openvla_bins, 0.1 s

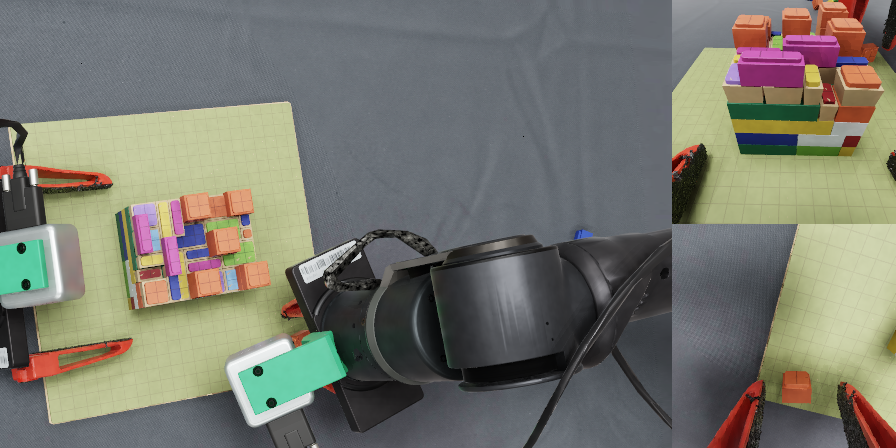R -15 77 723, -45 14 88, -39 -92 -5, 41. L -153 26 692, 72 -6 69, 14 99 -6, 98. Camera 704, 39 -11 -91

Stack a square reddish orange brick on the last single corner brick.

127 130 130 128 128 128 77 128 128 128 128 128 128 255
